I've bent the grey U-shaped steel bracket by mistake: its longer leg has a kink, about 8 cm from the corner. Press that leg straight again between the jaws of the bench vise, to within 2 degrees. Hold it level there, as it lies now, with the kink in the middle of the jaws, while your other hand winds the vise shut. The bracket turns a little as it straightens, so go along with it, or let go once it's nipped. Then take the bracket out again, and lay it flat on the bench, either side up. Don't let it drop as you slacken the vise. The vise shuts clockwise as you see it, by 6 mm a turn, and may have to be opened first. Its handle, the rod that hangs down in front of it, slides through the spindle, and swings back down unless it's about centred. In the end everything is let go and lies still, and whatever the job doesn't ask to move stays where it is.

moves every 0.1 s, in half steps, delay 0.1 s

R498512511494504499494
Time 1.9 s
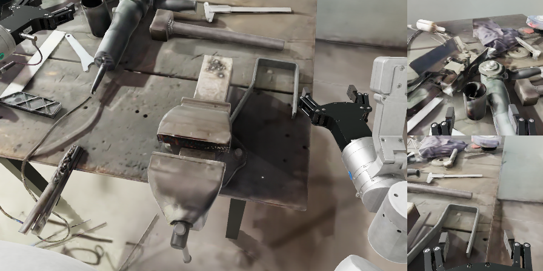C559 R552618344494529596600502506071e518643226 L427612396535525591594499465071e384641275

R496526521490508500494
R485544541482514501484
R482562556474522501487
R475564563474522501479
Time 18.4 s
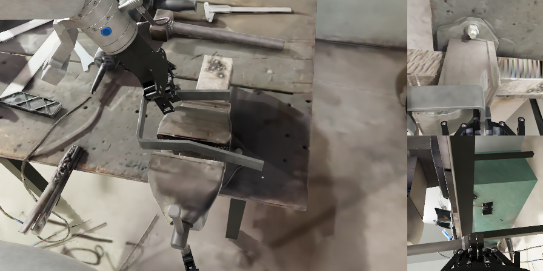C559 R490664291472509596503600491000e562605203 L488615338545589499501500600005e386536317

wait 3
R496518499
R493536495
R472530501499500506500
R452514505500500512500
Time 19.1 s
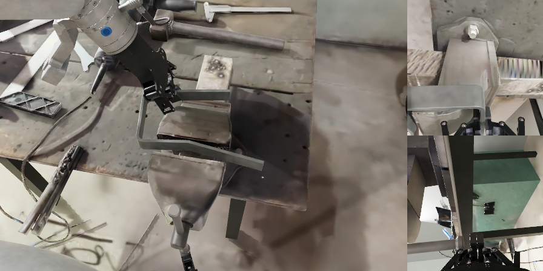C559 R487666291472506596501600494000e559609202 L488615338545589499501500600005e386536317

R429480513506500521500
R417458515507498527500
R428426515507498529500
R444404514509500527500e476512482
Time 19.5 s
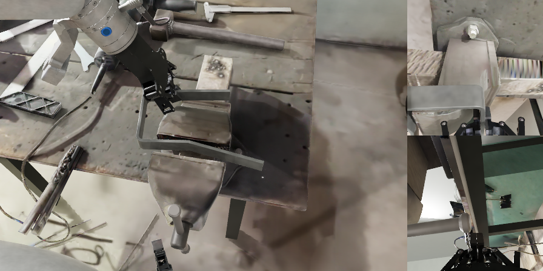C559 R473657294471496596484599500000e553615200 L488615338545589499501500600005e386536317

R469390508509500529500e492492477
R488386500506500531500 Le503490495
R515386493505498528500 Le505490495
R533390490507498525500
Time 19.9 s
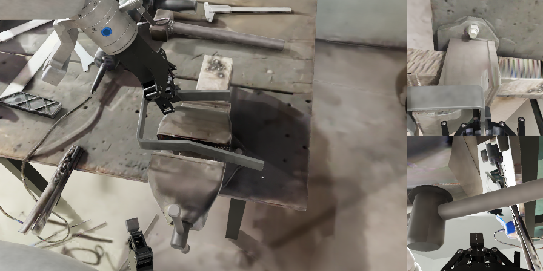C559 R470635296473483595466594507000e553613198 L488615338545589499501501600005e386535316

R560412483503502526500e546426494
R581430477499504531500e550412495
R601470472493508530500
R613500471491512528500
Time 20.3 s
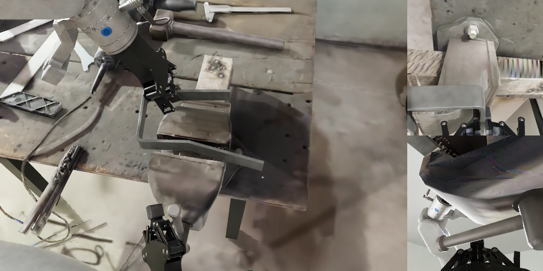C559 R485615293481473594447584513000e561600198 L488615338545589499501500600005e386535316

R607544473487514521500
R595576477485514517500e504460487
R568610484482514501500e471502450
R546632486477516488500
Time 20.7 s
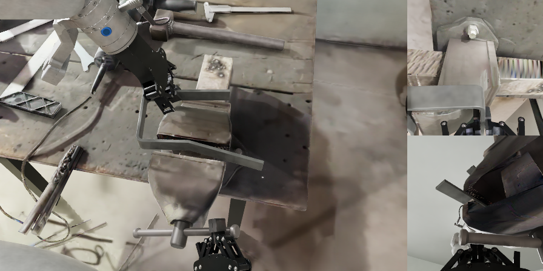C559 R505622290495476597436576515000e566590199 L488615338545589499500500600005e386534316

R505636495480512469500
R472630505483506452500e413574433
R434606516488498447500e406578442
R416590517489496451500
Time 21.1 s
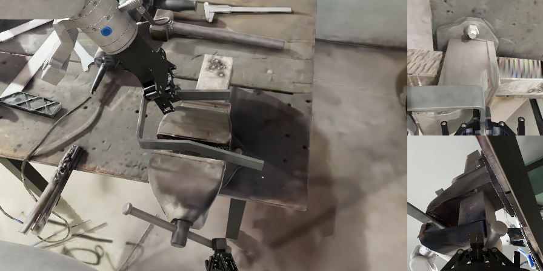C559 R502648290494488599464593509000e553601188 L488615338545589499501500600005e386534316

R392546524494488469500
R383508527499480484500
R391462526504478501500
R404430521506478511500e485520505
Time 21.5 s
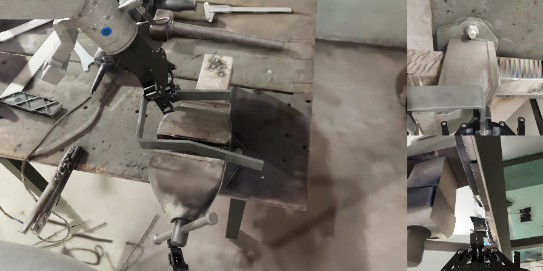C559 R482652294482491598478598505000e545611187 L488615338545589499501500600005e386534316

R437398513508482521500e499496496
R469386508507488525500
R513388496505494528500
R545396488503498530500
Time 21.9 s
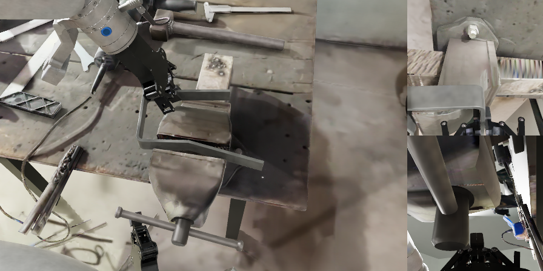C559 R472631297474481595464593509000e546609187 L488615338545589499501500600005e386534316

R578422480501504530500
R597450476497508531500e545410492
R607498473491512528500e533410490
R615536471484516525500
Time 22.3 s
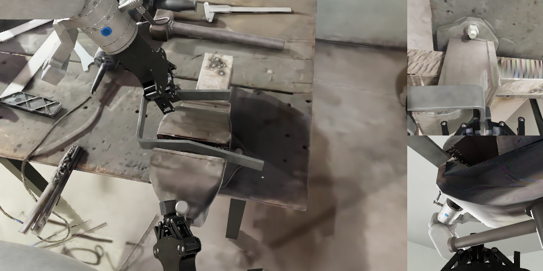C559 R493614294487472595441580515000e555595186 L488615338545589499501500600005e386534316

R595576475482514515500
R576606480481512508500e464494460
R543628488482512489500e423534435
R521638492481516471500 L500500502
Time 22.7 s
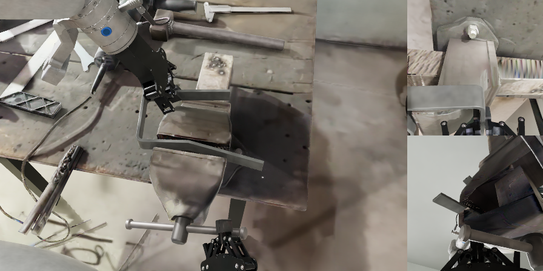C559 R508630290496481598439578513000e553591183 L488615338545589499501500600005e386534316

R477630506484510456500
R442614515486502446500e424582485
R411582522491492453500e432574494
R395556525496486464500
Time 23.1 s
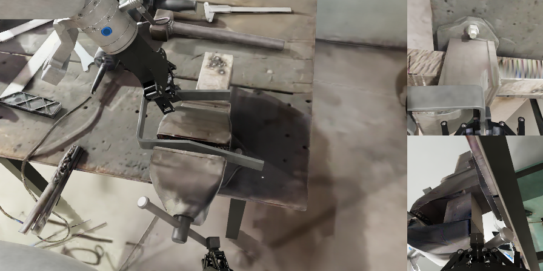C559 R498651292492490599471595507000e540604178 L488615338545589499501501600005e386534316

R385510527499480484500
R387474527502478498500
R404430521506480511500 L500500502
R426404517508482519500e491502497
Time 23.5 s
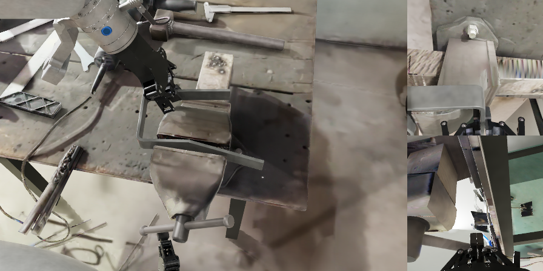C559 R478649296479490597477597505000e535611180 L488615339545589499501500600005e386534316

R467386508509486525500e506478487
R502382500507492527500
R545398488503498530500
R572412481502504532500 L500502502
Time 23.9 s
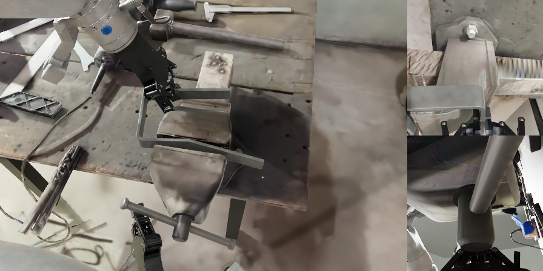C559 R476623298475477594456589510000e539604179 L488614339545589499501500600005e386534316

R595452475497508529500
R609484472493510530500
R609532472488514525500e516430485
R601566474484514521500e492456481
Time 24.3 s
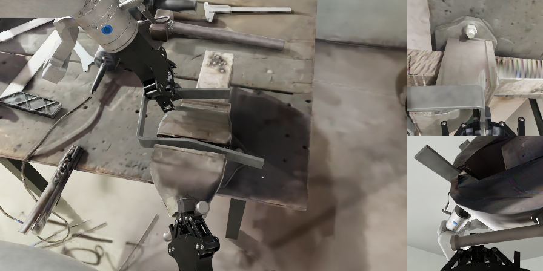C559 R495615295487472595441579515000e547593178 L488615339545589500501500600005e387534316

R580606481481516508500
R556626486481516495500
R516632497481514475500 L500500502
R481630506484508456500e428574487
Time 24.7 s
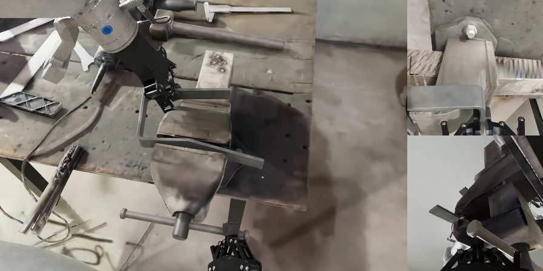C559 R509636291498484599444582512000e541594175 L488615339545589499501500600005e387534316

R442612515487500450500e426578493
R420596521489496449500
R395552525496486464500
R381520528498480480500
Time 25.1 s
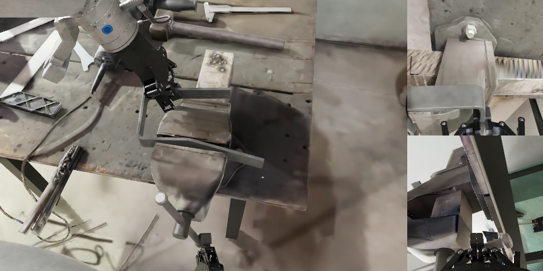C559 R494653295489491599476597506000e531606175 L488615339545589500501500600005e387534316

R387474527504478497500 L500500502
R396442523505478507500e479520506
R428406517507482517500e489498494
R457388510507486525500
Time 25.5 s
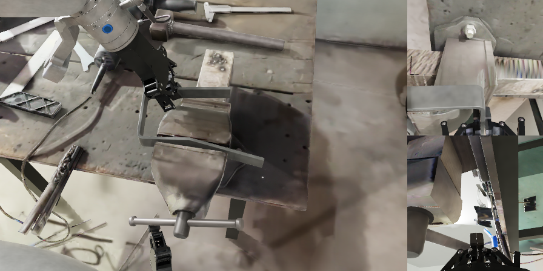C559 R474642300475486596473596507000e529610177 L488615340545589500500500600005e387535316

R500386498507492529500
R531390490505496530500
R570414481501502530500 L502500500
R595434477500508533500e528416473 L502500502500502500496
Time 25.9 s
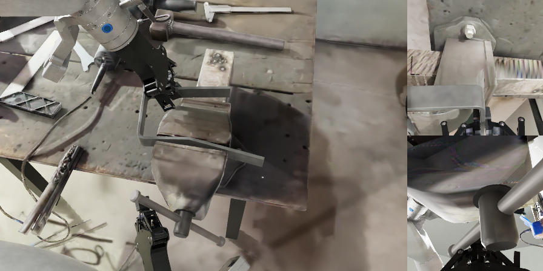C559 R480620299477476594452587511000e533602174 L488614340545589500500500600005e387534316

R605476475495512527500e518420476
R609510476490516524500 L504500499500504500495
R590542480487514519500
R574560483486512515500
